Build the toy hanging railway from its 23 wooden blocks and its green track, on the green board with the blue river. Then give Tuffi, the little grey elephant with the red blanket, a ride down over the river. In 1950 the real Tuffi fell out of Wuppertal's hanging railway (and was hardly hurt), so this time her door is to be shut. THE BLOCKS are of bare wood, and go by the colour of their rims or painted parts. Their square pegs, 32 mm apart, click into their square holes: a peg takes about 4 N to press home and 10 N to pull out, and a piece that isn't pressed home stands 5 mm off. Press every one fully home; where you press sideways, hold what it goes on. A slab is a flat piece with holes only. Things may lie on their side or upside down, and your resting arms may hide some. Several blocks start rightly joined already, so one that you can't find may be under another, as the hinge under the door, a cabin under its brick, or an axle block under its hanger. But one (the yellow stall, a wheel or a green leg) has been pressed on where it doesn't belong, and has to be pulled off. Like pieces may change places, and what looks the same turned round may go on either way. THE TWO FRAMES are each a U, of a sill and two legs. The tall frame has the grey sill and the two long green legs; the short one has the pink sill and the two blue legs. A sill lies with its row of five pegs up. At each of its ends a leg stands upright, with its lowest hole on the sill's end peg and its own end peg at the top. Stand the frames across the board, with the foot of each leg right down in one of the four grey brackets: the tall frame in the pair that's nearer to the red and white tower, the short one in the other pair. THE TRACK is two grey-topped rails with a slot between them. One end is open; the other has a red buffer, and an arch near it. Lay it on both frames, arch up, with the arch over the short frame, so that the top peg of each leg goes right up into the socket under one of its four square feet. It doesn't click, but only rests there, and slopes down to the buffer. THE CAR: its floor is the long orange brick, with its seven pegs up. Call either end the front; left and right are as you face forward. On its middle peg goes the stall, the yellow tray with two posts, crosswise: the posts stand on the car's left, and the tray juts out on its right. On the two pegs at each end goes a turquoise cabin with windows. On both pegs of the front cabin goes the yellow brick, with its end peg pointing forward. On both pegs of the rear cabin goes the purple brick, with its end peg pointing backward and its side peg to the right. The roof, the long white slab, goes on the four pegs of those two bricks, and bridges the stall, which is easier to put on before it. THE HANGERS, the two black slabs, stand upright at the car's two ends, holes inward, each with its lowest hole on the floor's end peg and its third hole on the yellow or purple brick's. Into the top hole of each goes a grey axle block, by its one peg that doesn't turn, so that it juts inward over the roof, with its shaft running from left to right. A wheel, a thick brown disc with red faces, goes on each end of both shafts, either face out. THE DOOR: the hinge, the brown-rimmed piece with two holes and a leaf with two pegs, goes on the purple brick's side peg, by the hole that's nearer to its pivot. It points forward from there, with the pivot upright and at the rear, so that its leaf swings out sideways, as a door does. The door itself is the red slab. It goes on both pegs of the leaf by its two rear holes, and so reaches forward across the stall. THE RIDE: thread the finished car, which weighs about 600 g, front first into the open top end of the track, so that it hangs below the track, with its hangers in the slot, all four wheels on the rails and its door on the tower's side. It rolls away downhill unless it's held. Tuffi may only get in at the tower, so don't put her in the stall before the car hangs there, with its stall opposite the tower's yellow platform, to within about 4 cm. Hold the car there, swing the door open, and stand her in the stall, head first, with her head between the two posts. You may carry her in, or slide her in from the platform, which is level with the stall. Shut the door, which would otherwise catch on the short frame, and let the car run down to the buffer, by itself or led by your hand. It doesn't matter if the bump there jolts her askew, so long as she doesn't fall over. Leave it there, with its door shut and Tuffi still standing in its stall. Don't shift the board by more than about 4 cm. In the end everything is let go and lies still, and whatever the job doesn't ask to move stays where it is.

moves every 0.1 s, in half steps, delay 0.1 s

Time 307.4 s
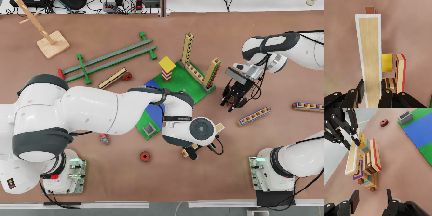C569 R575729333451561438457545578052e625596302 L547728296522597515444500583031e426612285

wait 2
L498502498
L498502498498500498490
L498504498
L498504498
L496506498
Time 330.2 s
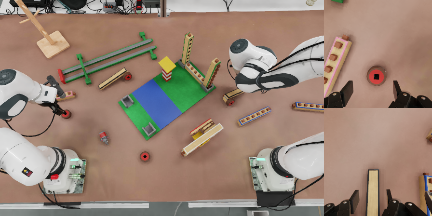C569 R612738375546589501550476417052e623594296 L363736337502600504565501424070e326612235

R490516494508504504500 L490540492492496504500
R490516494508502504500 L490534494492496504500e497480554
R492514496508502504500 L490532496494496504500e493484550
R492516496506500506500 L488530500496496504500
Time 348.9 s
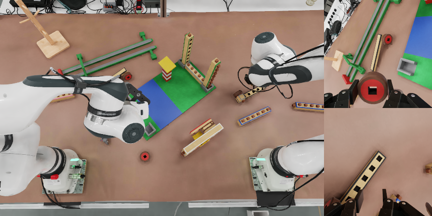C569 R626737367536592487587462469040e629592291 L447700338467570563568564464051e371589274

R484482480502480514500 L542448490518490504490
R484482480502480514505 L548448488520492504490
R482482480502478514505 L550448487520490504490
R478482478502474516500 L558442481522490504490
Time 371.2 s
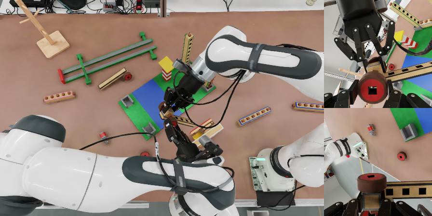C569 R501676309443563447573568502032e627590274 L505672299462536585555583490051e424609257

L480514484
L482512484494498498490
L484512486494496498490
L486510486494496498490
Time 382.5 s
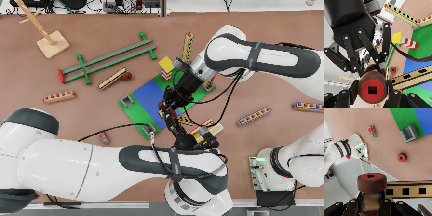C569 R501676310443563448573568502032e627590274 L504673307464536586548586484051e421607260

R502504498 L502502490
R502506500 L502502492
R502506504 L502504494
R502504504 L502502496
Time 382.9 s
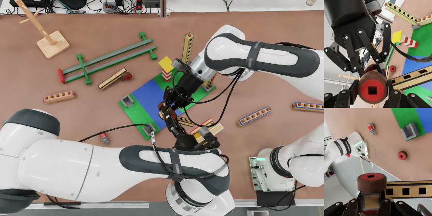C569 R501676309443562446573568502032e627590275 L504673306463537585548586484051e422607259

R500504506 L502502496
R500502506
R500502506
R500500506
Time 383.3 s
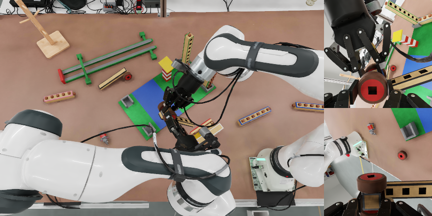C569 R501676309444562446573568502032e626590275 L504673306462536585548586485051e423608259

R500500506
R500500506
R500500506
R500500506
R500500506
R500500506
R500500504
R500498500500500500490
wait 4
L502498498500502500519
L502498498500502500519
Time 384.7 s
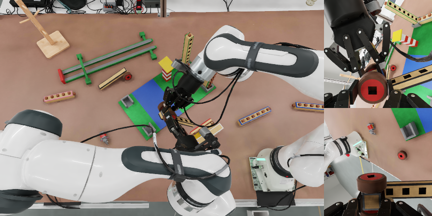C569 R501676309444562446573568502032e626590275 L504673306462536585547587484051e423608259

L502498498500502500519
L500498500500500500515
R496498492 L496500510
R494498486 L494500516
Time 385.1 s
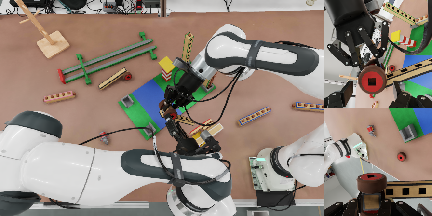C569 R502676311443562447573568502032e626590275 L505673303463537586548586483070e422608258

R494498486 L494502518
R494498488 L496502516
R496496490 L498502512
R496496496 L500502506
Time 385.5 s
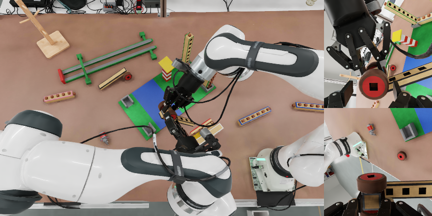C569 R501676310444562446573568502032e626590275 L505673305462536585548587484070e422608259

R498498498
L502504498
L502504498
L502504498
L502502498
L502502498
L502502498
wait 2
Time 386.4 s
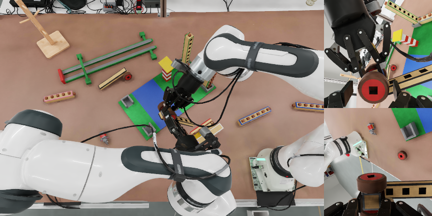C569 R501676309444562446573568503032e626590275 L504673306462536585547587484070e423608259

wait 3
R508494514494498502490 L508494484
R516490526490496506490 L514486470
R526482542486492512490 L527476444
R529476552482488518490 L537468424500500498500
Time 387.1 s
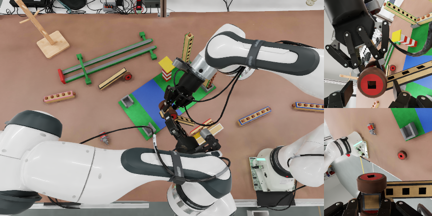C569 R502675311443561445573569501032e626590276 L505673304463537585547586484070e423608258

R522480546484488518490 L533472432
R514472542484484524490 L543490434496502486495
R508464534484478530490 L551508441490504476495
R500452520484474536490 L550524457486508462491
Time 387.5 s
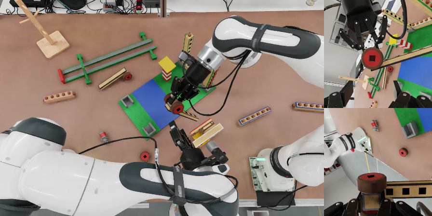C569 R508672317442553438568573500032e625590280 L510669294468538587550585481068e423609255

R496446514484472540490 L548532468482510454500
R494446504488472542490 L536536480483510450493
R492448496490472542490 L520534490481510448500
R496452484492474544490 L506534498481512448493
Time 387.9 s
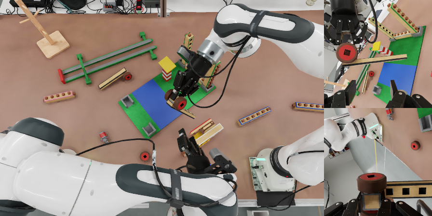C569 R508665317443540428555584503032e622592285 L520674289483550585564571471060e421608255

R500454478494476546490 L498532500481512448500
R514462470496478546490 L490532502481512448492
R524470466498480548490 L490532502483512448500
R546486462500482548490 L490534504485512448500
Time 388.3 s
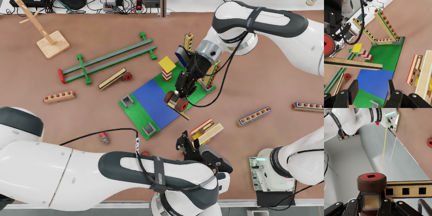C569 R509660313446528421537592508032e620592288 L524681288503561579577549460052e412601259

R564504457500486548490 L492532508487514450500
R558508465498490538490 L490522510492510460500
R564516467498494534490 L488522512492510464500
R564514469500498530490 L492518512494508468500
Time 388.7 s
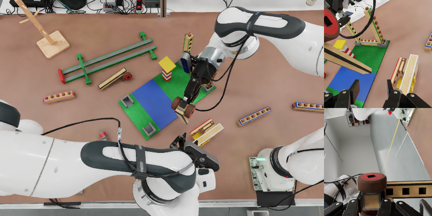C569 R516662308449520416519597511032e620592289 L524687288521565573583527451050e403596262

R566514469502498528490 L496518510494508470500
R554504475500500520490 L494508510498504478500
R550502475502500518490 L498510518500502482500
R548500476502498516490 L504508522500502484500
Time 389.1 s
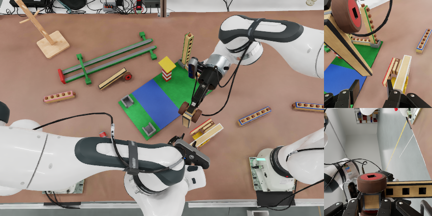C569 R522666305448515416510599511032e621592289 L523692288531565569584515448050e399594264

R548500476504498514490 L508510526500502486500
R546500478504498512490 L510510526500502488500
R542498480502498510490 L508504522502502490500
R538496482502498510490 L510502520502502492500
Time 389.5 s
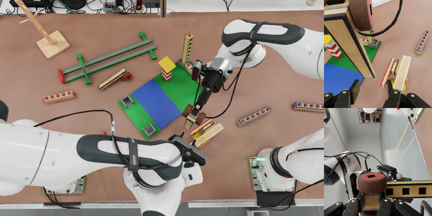C569 R526668303448513416505599512032e622592288 L524695290534565568584511447050e399594264

R538496482502498510490 L512502518502500492500
R538498482504498510490 L514502520504500494500
R540498482504498510490 L516504522504500494500
R540496482504498510490 L516506522504500494500
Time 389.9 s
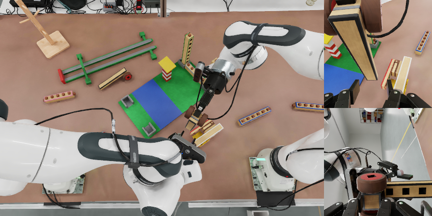C569 R528670302448512416503599512032e623592288 L524696292535564568584510447050e399594265

R534494484502498510490 L516506518502500494500
R530490486502498508490 L516506514502500494500
R526490486502498506490 L514502510502500494500
R524488488502498506490 L514500510504500494500
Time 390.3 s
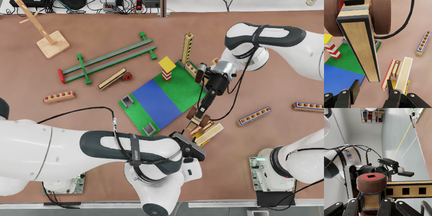C569 R529670302448512416502599513032e623592287 L524697293535565568584510447050e400594265

R524488488502498506490 L514498508504500494500
R524488488502498506490 L514498508504500494500
R520490490 L512500508
R514494492 L508500504
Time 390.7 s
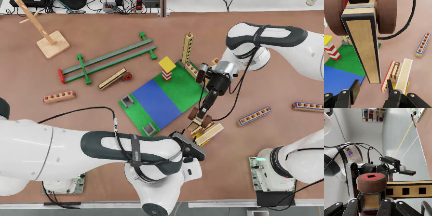C569 R531670301448511415500599513032e624591287 L525696294536563569584509447050e400594265

R506496494 L508500502
R500500494 L506498500
R496502498 L506496498
R496504500 L504496496
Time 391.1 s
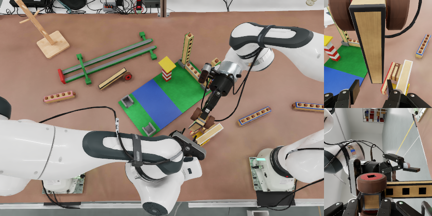C569 R533669300448511415499599514032e626591285 L526697295537562569584509447050e401595265

R496504504 L502498498
R496504506
R496504506
R496504506
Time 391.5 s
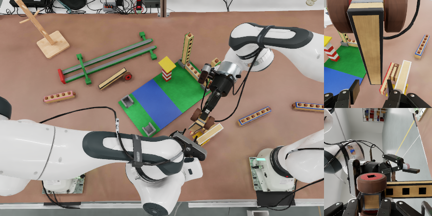C569 R533669300448511415499599514032e625591285 L526696294537562569584509447050e401595265

R496504504
R496504504
R496504504
R496504504 L504502504
R496504504 L508506510500502502500
R496504504 L512512516
R496502504 L514516518
R496502504 L514518518
R496500504 L516520518
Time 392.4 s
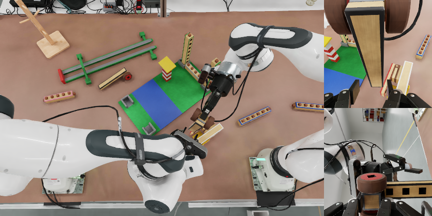C569 R533669300448511415499599513032e625591285 L527698296537562569584509447050e402595266

R496500502 L514518518
L514516516
L512512512
L510510512
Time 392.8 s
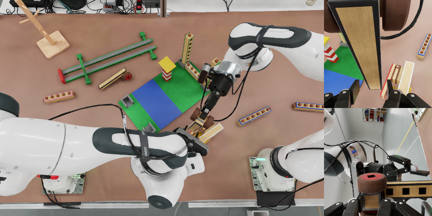C569 R533669300448511415499599514032e625591285 L528700299536563569584510447050e405596266

L510508512
L508508512
L508508510
L508508508
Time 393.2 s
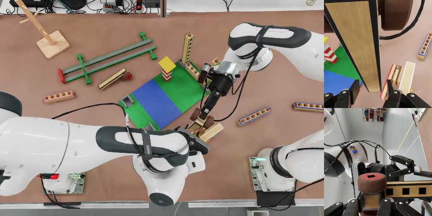C569 R533669300448511415499599514032e625591285 L529702300536563569584510447050e406597267

L508506508
L506504506500500498493
L506502504500500498493
L504502502500500498493
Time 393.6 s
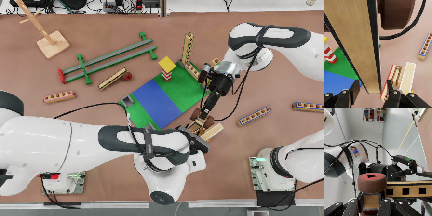C569 R533669300448511415499599514032e625591285 L530702301536562569584510447047e407597267

hold
hold
hold
hold
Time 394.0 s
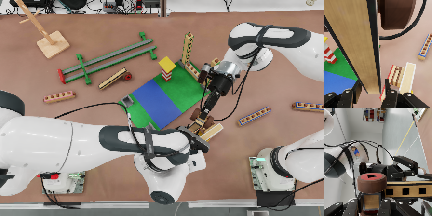C569 R533669300448511415499599514032e625591285 L530703301536562569584510447043e407597267

hold
hold
hold
L500500498500500500493
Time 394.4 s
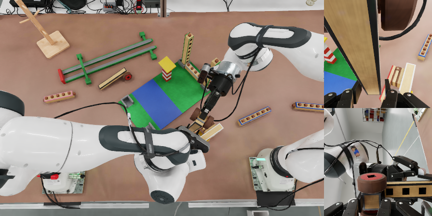C569 R533669300448511415499599514032e625591285 L530703301537562569584509447043e407597267

L500500502500500500493
L498500502500500500493
hold
hold
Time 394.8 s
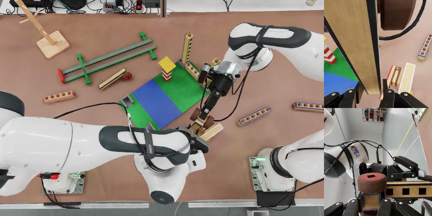C569 R533669300448511415499599514032e625591285 L530703301537562569584509447036e407597267

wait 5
L498500500500500500492
L498500500500500500492
L498500500500500500492
hold
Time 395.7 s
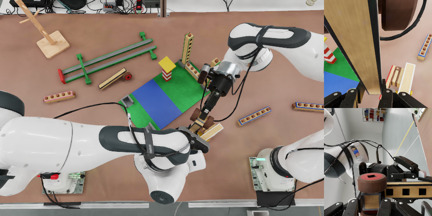C569 R533669300448511415499599514032e625591285 L530703301537562569584509446032e407597267

hold
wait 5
L500500500500500500468
hold
hold
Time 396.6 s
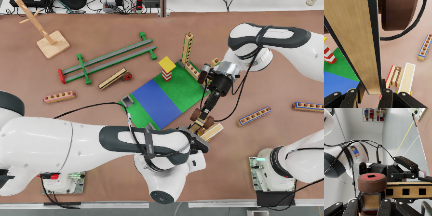C569 R533669300448511415499599514032e625591285 L530703301537562569584509447031e407597267

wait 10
R500500502
R498500502
R498500502500500500514
hold
hold
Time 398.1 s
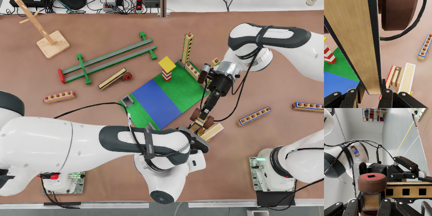C569 R532669300448511415499599514034e625591285 L530703301537562569584509447031e407597267

R500504500500498498493
R504506498500498498485
R504506498500498498487
R504504498
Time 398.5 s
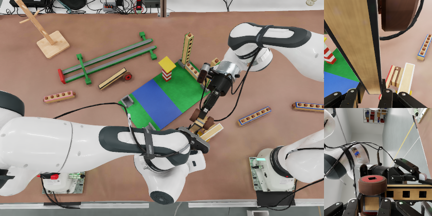C569 R532669301447511416499599513032e625591285 L530703301537562569584509446031e407597267

R506504498
R506504498
R506504498
R506504498
R506504498
R506504498
R506504498500498498504
R506504498
R504504498
hold
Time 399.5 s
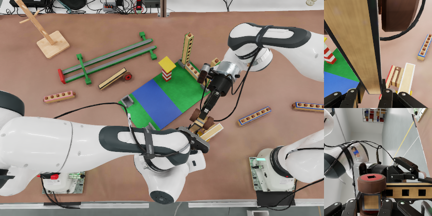C569 R532669300448512415499599514035e625591285 L530703301537562569584509446031e407597267

hold
L500498496
L500498496
L500498496
L500498496
L500498496
R498498502498500500507
R498498502500500500507
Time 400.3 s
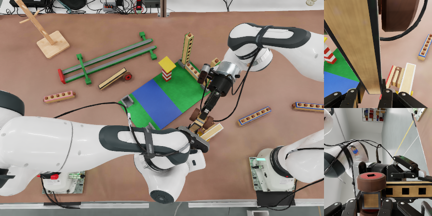C569 R533670300448512415499599514036e625591285 L530703301537562569584509447031e407597267

R498498502500500500506
R498498502
R498498502
R498498502
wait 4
R498500500500500500510
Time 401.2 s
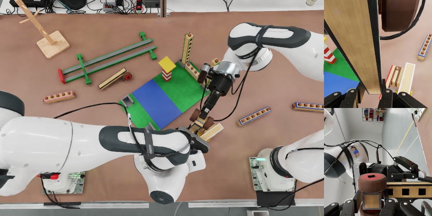C569 R532669300448512415499599514042e625591286 L530703301537562569584509446031e407597267

R498500500500500500510
R498500500500500500509
hold
hold
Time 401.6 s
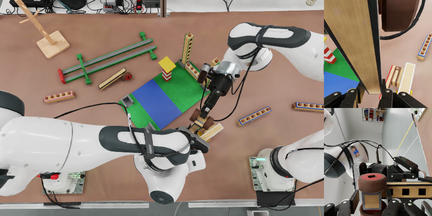C569 R532669300448512415499599514052e625591286 L530703301537562569584509446031e407597267

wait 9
R508498514 L494502494498502500490
R516496526 L490502486
R530494548 L484504478496502502490
R543494564 L478506472494502502490
R551506563510494494500 L470506466494504504490
R551518555518490488500 L464506462494504504490
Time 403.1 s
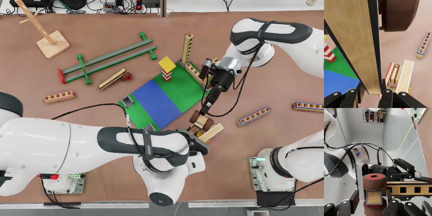C569 R535668306447511416499599514052e625592287 L529703299537564568584509446031e406597266

R540528528526484484500 L458506456492506504490
R526532504530482482500 L454508452492506504490
R518538490534482480500 L451508447490508504490
R512544482538482480500 L449508443490508504490
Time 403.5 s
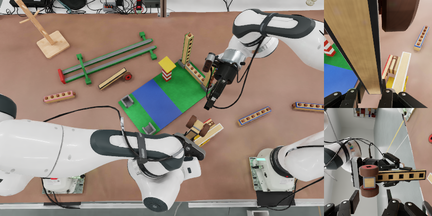C569 R540671312453522415504597523052e624592289 L525704293537567565582509444031e403595265

R512544478540482482500 L447508443490508504490
R514540476542482482500 L445510443490508502490
R518536476544484484500 L443510445490510502490
R520534478544484486500 L441512447490510502490
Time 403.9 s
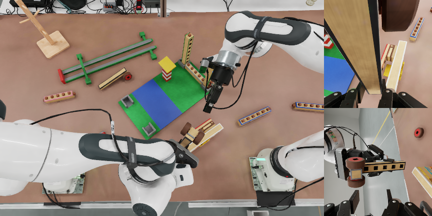C569 R540678309463538415509592538052e624592287 L519705284538571560580507440031e398593265

R522534478544482486500 L438514455490512500490
R524536478544482488500 L438514463490514500490
R524540478544482490500 L438516471490516498490
R526542478544482490500 L440516477490516496490
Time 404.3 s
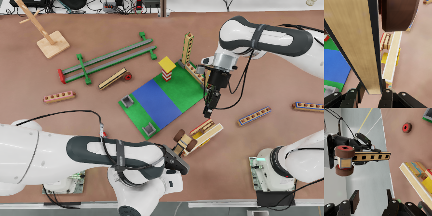C569 R540682307474555421509583554052e625591282 L512708277541574553576505435031e392592265

R528544476544480492500 L446516489492518494490
R530544476544480494500 L452514504494518492490
R532542478544478496500 L458518516494516488490
R532542480546478496500 L462520522496516488490
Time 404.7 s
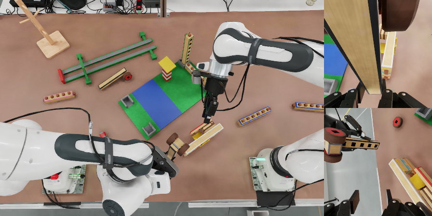C569 R541688304484568429506573568052e626590277 L505711274546576546570501428031e385590266

R534542482546476500500 L468526526496516488490
R534542484546474502500 L472528528496516488490
R536542486544472504500 L480536530498516488490
R536540488544470504500 L488542530498514488490
